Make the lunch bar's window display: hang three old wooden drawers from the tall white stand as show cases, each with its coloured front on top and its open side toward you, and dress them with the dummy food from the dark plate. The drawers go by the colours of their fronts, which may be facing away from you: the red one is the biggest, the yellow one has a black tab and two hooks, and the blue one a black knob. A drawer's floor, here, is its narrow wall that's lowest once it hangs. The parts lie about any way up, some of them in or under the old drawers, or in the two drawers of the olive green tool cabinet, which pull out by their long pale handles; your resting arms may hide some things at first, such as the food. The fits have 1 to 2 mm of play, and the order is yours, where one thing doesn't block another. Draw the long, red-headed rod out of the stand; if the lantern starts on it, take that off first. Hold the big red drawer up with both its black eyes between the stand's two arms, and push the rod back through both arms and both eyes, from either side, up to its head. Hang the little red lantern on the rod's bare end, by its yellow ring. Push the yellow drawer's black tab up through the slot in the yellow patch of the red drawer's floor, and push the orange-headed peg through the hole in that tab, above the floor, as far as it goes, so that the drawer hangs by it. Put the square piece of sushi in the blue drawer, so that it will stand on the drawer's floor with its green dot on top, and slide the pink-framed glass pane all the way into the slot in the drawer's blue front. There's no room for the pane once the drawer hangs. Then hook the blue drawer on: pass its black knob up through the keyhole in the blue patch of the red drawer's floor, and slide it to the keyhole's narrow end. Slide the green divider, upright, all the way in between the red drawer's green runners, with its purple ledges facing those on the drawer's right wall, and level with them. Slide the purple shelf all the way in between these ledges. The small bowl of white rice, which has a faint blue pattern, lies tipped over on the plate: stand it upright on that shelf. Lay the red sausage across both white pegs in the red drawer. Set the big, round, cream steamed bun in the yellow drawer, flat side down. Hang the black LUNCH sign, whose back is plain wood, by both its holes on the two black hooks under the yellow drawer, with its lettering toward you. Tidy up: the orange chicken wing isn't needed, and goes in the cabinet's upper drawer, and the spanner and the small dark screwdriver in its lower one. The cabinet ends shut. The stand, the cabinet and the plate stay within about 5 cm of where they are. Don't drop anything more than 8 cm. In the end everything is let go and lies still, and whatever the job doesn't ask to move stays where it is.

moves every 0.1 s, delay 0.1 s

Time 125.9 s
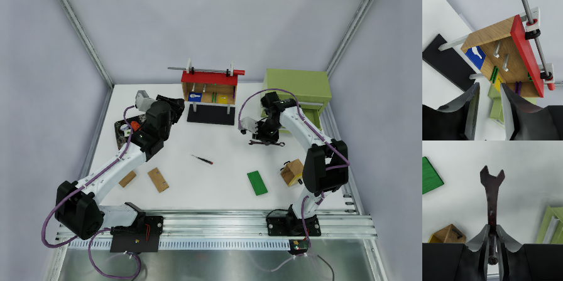C559 R560713371479597507507495600011 L472668392501525597552417521028

R525491521497495502490 L497503498
R521493516497497502490
R522495516497497502490
R521495515496496502490
R523494521497496502490
